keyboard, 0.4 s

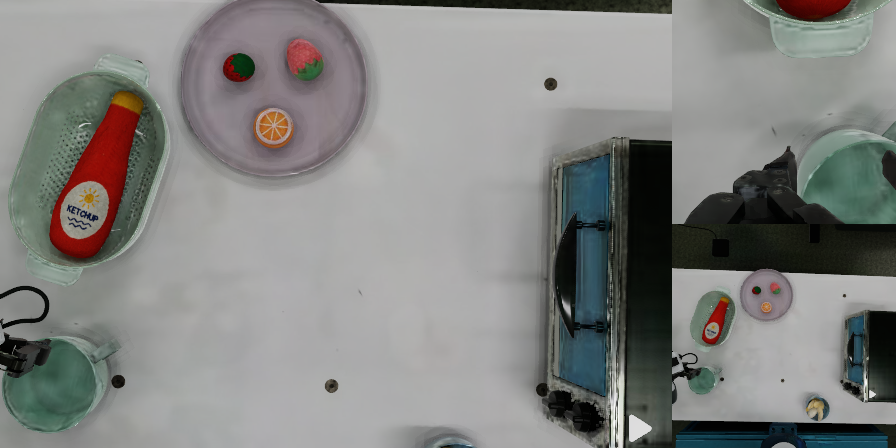R -378 928 -100, 7 100 -4, 94 -8 -34, 55. Camera 1061, 2 100 4, 100 -2 0

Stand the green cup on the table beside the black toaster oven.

> a19 f1 s26 x1
